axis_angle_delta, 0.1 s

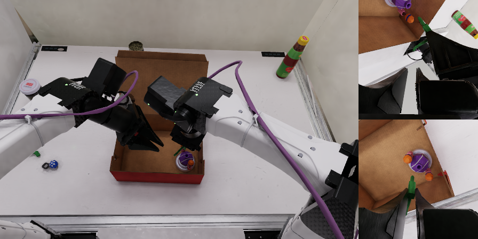R 251 -42 153, 35 -14 -92, -50 -87 -6, 11. L 231 40 185, -2 -69 -73, 47 -65 60, 17. Camera -1 5 702, 51 -4 -86, -2 -100 4

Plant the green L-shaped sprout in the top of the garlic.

right position: -0.3 -0.5 -2.4; rotation: -0.16 0.82 -0.55 7.5; gripper: 0.0
left position: 1.4 1.9 0.7; rotation: 0.31 -0.93 -0.21 17.8; gripper: 1.6
